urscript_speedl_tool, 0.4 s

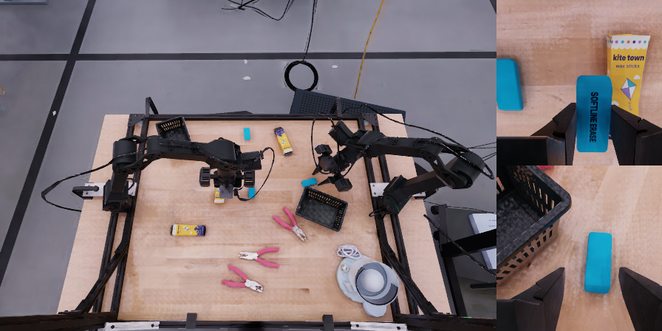R 239 991 393, -57 78 -25, -36 3 93, 37. L -77 972 364, -3 100 1, -100 -3 1, 23. Camera 1034, -1 91 41, 100 1 0

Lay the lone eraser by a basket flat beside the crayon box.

speedl(in_tool([-0.008, 0.019, 0.057, -0.14, 0.01, 0.15]), a=5) # right
rq_move(140) # right
speedl(in_tool([0.006, -0.067, 0.066, 0.00, 0.00, 0.00]), a=5) # left
rq_move(255) # left
